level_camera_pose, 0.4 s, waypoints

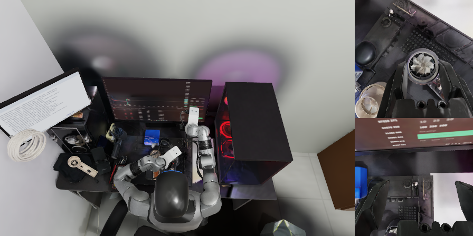R 90 1010 579, -3 80 60, 99 9 -8, 82. L 5 1100 429, 48 73 49, 62 11 -78, 38. Camera 1206, 2 85 53, 100 -2 0
R522752395497580560599509492082 L501775357548573549562511422038

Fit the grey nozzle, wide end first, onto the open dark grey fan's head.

R522752395497580560599509492084 L502780358547573549561513422000
